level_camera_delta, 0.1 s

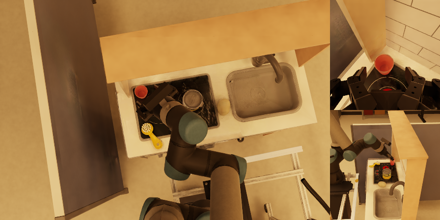R -53 1258 220, -46 77 45, 72 2 69, 68. Camera 1415, 0 99 14, 100 0 0

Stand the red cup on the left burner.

R494495507502476498499
